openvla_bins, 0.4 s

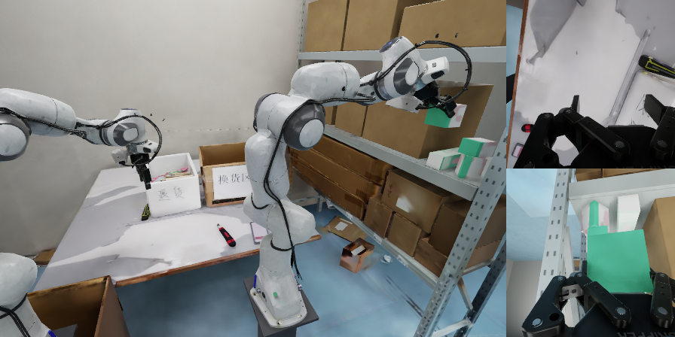R 675 -198 879, 76 53 38, -17 -40 90, 71. L -488 76 1117, 0 91 41, -60 -33 73, 88. Camera 808, 0 -91 -41

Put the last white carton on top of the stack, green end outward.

167 129 126 127 136 131 89 128 128 128 128 128 128 255
